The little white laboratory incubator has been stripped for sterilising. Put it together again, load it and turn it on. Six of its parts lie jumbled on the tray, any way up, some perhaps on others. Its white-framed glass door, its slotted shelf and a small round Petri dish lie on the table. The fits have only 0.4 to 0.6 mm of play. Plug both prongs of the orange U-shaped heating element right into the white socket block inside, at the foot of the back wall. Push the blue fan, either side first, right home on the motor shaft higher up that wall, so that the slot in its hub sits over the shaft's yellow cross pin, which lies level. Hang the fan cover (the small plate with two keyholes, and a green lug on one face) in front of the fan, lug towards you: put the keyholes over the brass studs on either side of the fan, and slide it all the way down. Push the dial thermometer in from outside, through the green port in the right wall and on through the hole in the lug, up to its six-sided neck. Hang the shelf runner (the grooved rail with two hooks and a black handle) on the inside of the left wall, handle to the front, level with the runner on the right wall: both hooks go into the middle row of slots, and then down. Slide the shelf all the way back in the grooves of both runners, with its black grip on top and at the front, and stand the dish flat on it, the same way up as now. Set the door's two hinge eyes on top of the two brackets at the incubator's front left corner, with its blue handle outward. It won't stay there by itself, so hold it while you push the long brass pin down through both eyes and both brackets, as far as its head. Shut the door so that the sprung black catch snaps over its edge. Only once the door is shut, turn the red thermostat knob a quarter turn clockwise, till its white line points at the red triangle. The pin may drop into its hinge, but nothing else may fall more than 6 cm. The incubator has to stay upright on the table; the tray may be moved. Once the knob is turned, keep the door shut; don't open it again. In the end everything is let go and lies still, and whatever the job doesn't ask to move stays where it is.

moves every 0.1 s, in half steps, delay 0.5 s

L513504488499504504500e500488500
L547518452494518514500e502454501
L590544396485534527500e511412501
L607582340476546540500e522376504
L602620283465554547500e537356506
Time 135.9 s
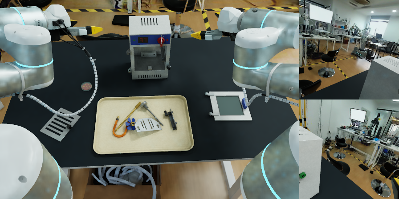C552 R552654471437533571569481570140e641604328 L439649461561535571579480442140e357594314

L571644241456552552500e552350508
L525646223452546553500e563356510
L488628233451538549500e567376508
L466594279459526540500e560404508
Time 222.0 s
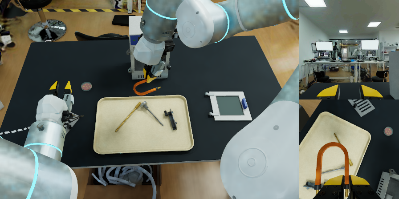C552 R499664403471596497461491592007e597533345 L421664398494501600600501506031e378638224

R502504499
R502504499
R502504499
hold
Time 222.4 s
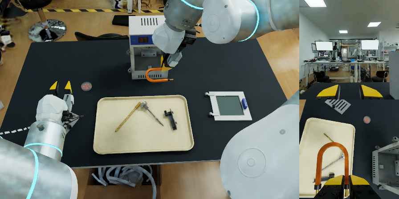C552 R509655404466594506486488598007e604526331 L421664398494501600600501506031e378638224

hold
hold
L502502499500500506500e498498501
L510500497502504522500e493492504
L522498496505510540500e485482506
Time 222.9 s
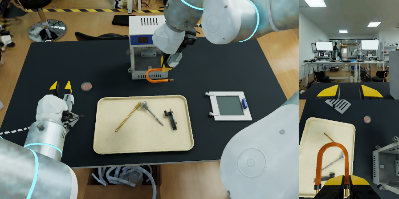C552 R510655404467594506486488598007e604525331 L421664398494501600600501506031e378638224

L531492493509514556500e478472510
L540484493514516565500e475466513
L547474491517518568500e473462514
L551466490516518564500e475464515
L547466489516516558500e477466513
L539470491514514544500e482472511
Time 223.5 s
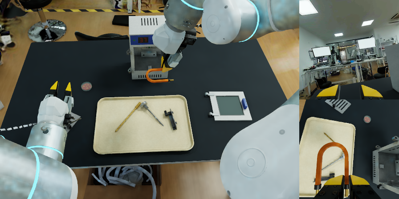C552 R510655404467594507486488598007e604525331 L421665398498498600597522503031e376636225

L531480493509510526500e488482508
L520490497505506509500e495492505
L510498497
L504498499
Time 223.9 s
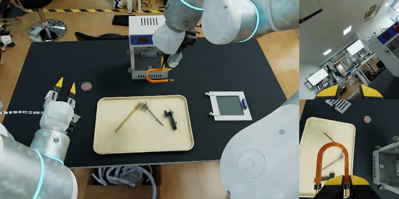C552 R510655404467594506486488598007e604525331 L427660396511489599576565499031e372629227

hold
hold
L499498502501500502500e495494505
L494490508503502510500e489486511
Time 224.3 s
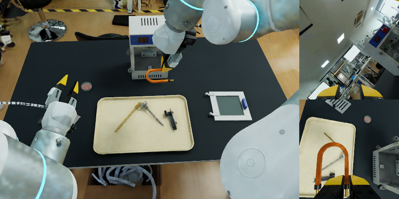C552 R510655404467594506486488598007e604525331 L431657395518486597564576499031e370626228

L490480515508504523500e481476520
L482468524512508534500e471462529
L483458530514512542500e463448539
L482444538518514551500e460434549
L485432544520516559500e456420558
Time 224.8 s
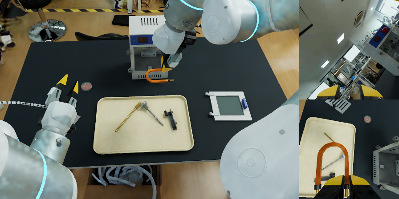C552 R510655404467594506486488598007e604525331 L431657396519485597563577499031e369624229

L496422547522520564500e459408568
L508414552526524572500e461396575
L525412551527526575500e467384584
L547414549528530577500e478374591
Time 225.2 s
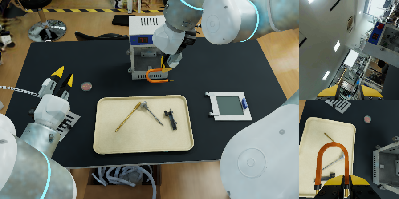C552 R510655404467594506486488598007e604525331 L427650400528483595542591504031e364616234

L569416545528534579500e489368596
L588424540528536579500e503364601
L606438531528540579500e516362603
L622456522528542579500e532362607
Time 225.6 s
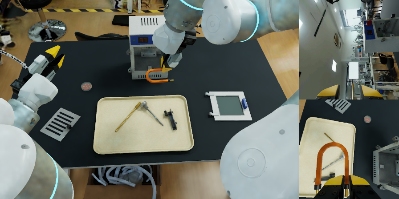C552 R510655404467594506486488598007e604525331 L425634409548486587498598518031e357597246

L632480511525544576500e546368607
L639498501523546575500e559376608
L639520491522546571500e569386605
L633540480518546566500e578398603
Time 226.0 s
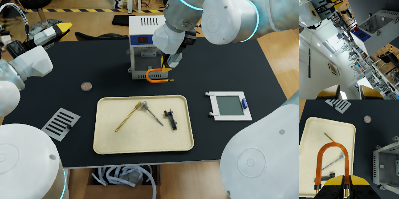C552 R510655404467594506486488598007e604525331 L437618417569503572453577542031e356571263

L626556469515546562500e584410599
L612570463514546556500e586422592
L596576457511544549500e584436587
L579580455508538543500e580450578
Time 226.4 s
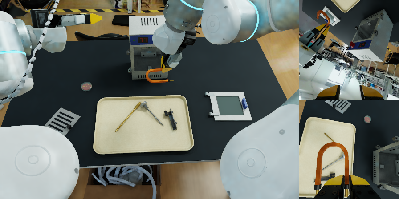C552 R510655404467594506486488598007e604525331 L461613418579532553438535570031e365546281

L566576455506534538500e573462569
L553570458505530532500e566472558
L540560464503526524500e555480547
L526546474501518518500e539488537
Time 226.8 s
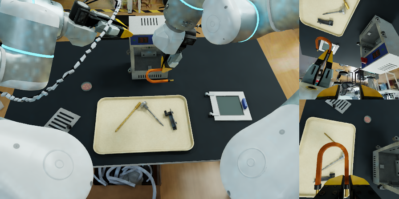C552 R510655404467594506486488598007e604525331 L481621413574557536453505588031e379530297

L515528486501510510500e523494523
L505512496e511498509
hold
hold
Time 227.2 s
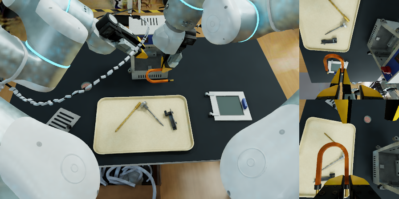C552 R510655404467594506486488598007e604525331 L495637403562575522479489597031e394521310

hold
hold
hold
hold
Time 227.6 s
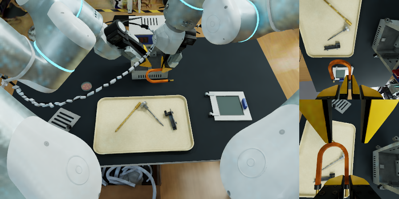C552 R510655404467594506486488598007e604525331 L497641400559579519485488598031e399519314

hold
L502512501500500500490
L503522503501500502490
L506526500498502501494
L507524502
L506522507
L505522505
L505520503
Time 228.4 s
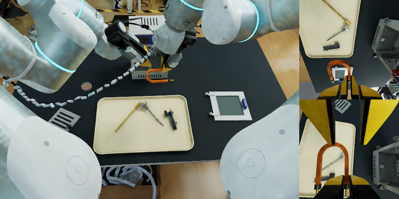C552 R510655404467594506486488598007e604525331 L497642401559579519486487598027e399520315

L505518503
L505514505
L505512505
L505512505
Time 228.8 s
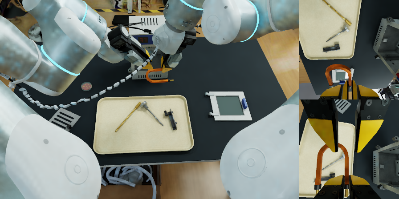C552 R510655404467594506486488598007e604525331 L499646401558579518487487598022e399522320

L504510505
L505510503
L503508503
L503508503
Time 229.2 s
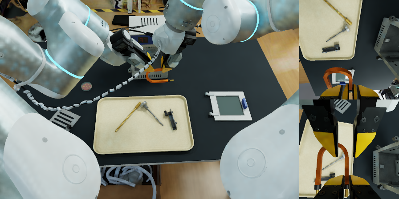C552 R510655404467594506486488598007e604525331 L500650402559579518487487598022e398525324

L501508504
L504508505
L503508503
L503506503
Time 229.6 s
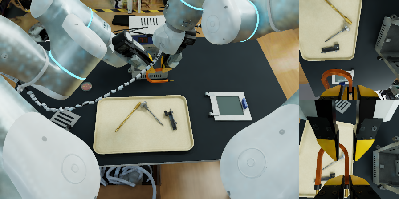C552 R510655404467594506486488598007e604525331 L501651402559579518487487598022e398527326

L503506503
L504506505
L504508505
L504508505
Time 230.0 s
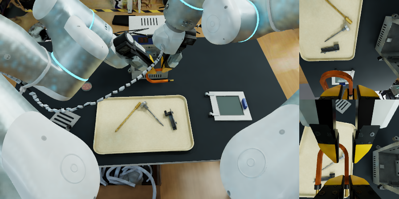C552 R510655404467594506486488598007e604525331 L502653402559579518487488598022e398528328

L501504504502498499479
L499502502502498499479
L499502498500500500492e509494502
L499502498500500500495e513490501
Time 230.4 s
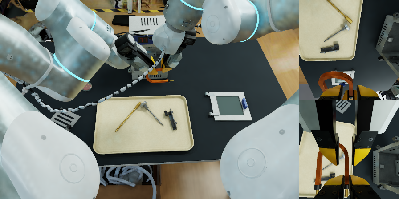C552 R510655404467594506486488598007e604525331 L503654403559579518487488598022e398530330

L502498499500500500494
L502496499500500500494
hold
hold
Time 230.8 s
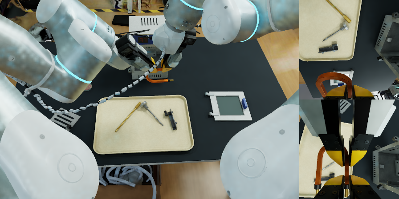C552 R510655404467594506486488598007e604525331 L503655403559579519486487598007e397531331

hold
hold
hold
hold
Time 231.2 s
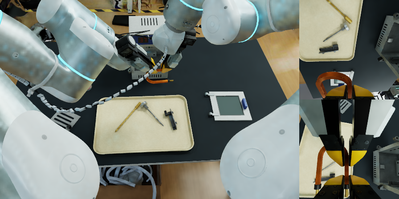C552 R509655404467594506486488598007e604526331 L503655403558579519486487598007e399530331

R502498499500500500520
R502498499500500500520
R500498500500500500515
hold
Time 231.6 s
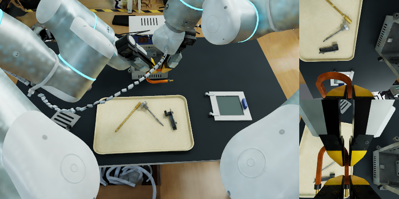C552 R509655404467594506485488598007e604526331 L503655403558579519486487598007e399530331

hold
hold
hold
hold
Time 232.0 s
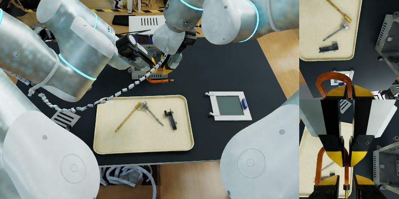C552 R510655404467594506486488598024e604525331 L503655403559579519486487598007e399530331

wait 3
R507488504e506498490
R524452512e518488462
R546404523502504499500e533478424
R564358530504506501500e540472391
R574332519504504501500e541472370
R575324502505502503500e536476361
R569334487505502503500e528484370
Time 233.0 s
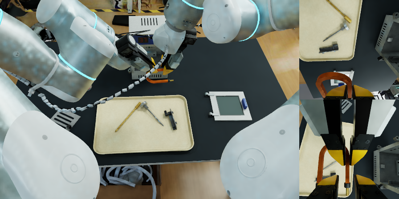C552 R511654403467594505485490598026e605525328 L503655403559579519486487598007e399530331

R556366478505502503500e520492391
R535414484e512498430
R515464494e506500469
R504492499
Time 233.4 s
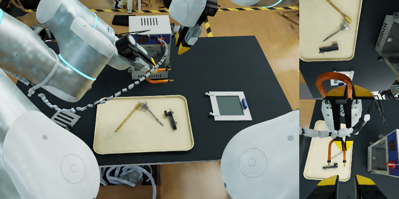C552 R523628405468595504485491599026e612520310 L503655403559579519486487598007e399530331

hold
hold
hold
L502500499500502500495e502498499
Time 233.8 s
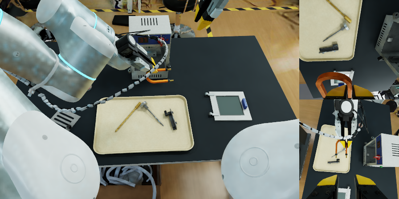C552 R532606401467594506486489598026e615518291 L503655403558579519486487598007e399530331

L510496497504508501495e502498501
L519492495509516502495e503500503
L530490490513524503495e504502507
L536490486519530503495e505504509
L542488480522538504495e505506511
L554486470524544504495e506506513
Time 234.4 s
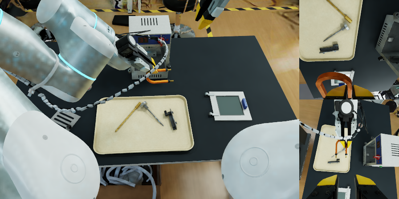C552 R532605401467594506486489598026e615518290 L503655403559579518487486598007e399530331

L547492468528550505495e506508515
L551492461533556505495e507508517
L552496455535562507495e509508518
L546502450538566508495e510510520
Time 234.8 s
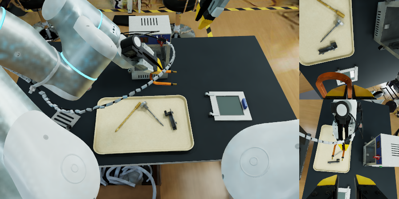C552 R532605401466594506486489598026e615518290 L509653400560578516507475596007e400530333

L539508448540570508495e510510520
L530516444542574509495e510512522
L522524444542578511495e512512522
L512532447545580512495e513512523
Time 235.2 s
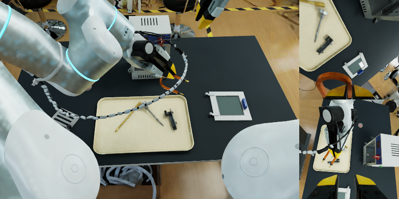C552 R532605401466594506486489598026e615518290 L519651392562578510543456578007e401531335

L502540454545582512495e513514523
L493548458545584514495e513514525
L481554470546584516495e515516525
L472558481545586519495e515516525
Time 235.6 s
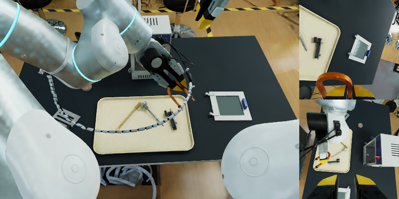C552 R532605401466594506486489598026e615518290 L526654379559581501577443529007e403533339

L465560495545586521495e515516525
L462560513545586521495e515516525
L457560524544586523495e515516525
L454558538542584526495e515518523
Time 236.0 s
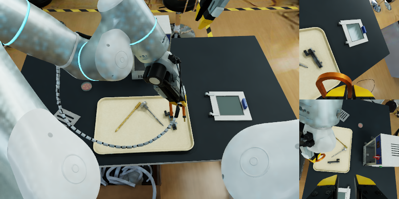C552 R532605401466594506486489598026e615518290 L525663369549587496579454460007e405536343

L456554552540582526495e515518523
L457548564539578529495e517518522
L458544572540574531495e517516522
L464536580538572531495e516516520
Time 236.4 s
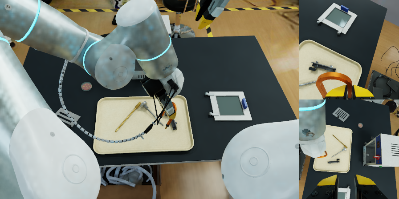C552 R532605401466594506486489598026e615518290 L516675368533594500538486409007e408538347

L468528586536568534495e514516521
L473522590534564534495e514516519
L481514590532560533495e513516517
L484508592532554533495e513514517
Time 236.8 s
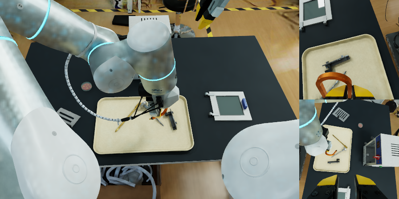C552 R532605401466594506486489598026e615518290 L505686378517598514478518404007e410541351

L487502589529550531495e513514515
L494498583527544530495e512512513
L494494576525538528495e512512513
L498492569522534527495e510512512
